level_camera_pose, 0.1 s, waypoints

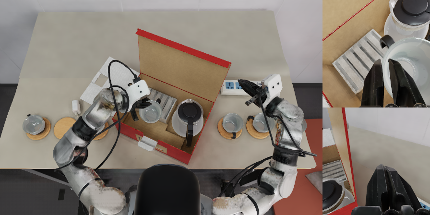R 242 625 384, -60 19 78, 79 0 61, 0. L -47 701 354, 64 70 32, 36 9 -93, 8. Camera 876, -1 90 43, 100 1 0
R560656346440519578579500561000 L488675339564570532536509407008

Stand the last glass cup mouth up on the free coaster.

R555649350436503577577501564000 L483670339560568541549510413000
